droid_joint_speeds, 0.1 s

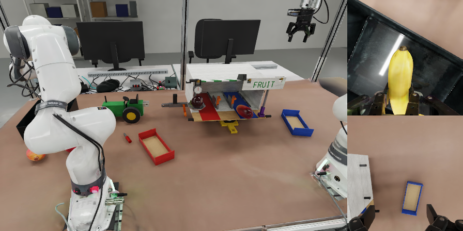R joints -8 5 0 -82 2 86 -2, 577 -588 468, -5 3 -100, -6 -100 -3, 84. L joints 22 33 8 -95 -5 131 91, 592 870 114, 0 1 -100, -85 -53 -1, 29. Camera -546 287 723, 84 -11 -53, -13 -99 1

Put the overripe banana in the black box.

[0.00, 0.00, 0.00, 0.00, 0.00, 0.00, 0.00, 0.00, 0.01, 0.03, -0.01, 0.00, 0.00, 0.04, 0.00, 1.00]
